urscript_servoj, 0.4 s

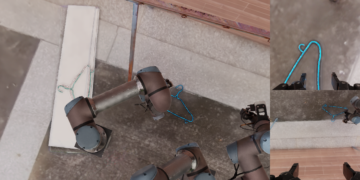R joints 45 -126 111 -94 -71 -41, 373 -365 1038, 46 1 -89, 0 100 1, 88. L joints 47 6 86 -182 -91 26, 456 47 95, -2 -3 -100, 93 37 -3, 53. Camera 54 78 2508, 15 6 -99, 37 -93 0
servoj([0.7825, -2.1976, 1.9415, -1.6472, -1.2362, -0.7116]) # right
rq_move(0) # right
servoj([0.8178, 0.1036, 1.5052, -3.1846, -1.5965, 0.4475]) # left
rq_move(101) # left

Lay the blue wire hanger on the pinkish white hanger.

servoj([0.7997, 0.1166, 1.4716, -3.1668, -1.5802, 0.4458]) # left
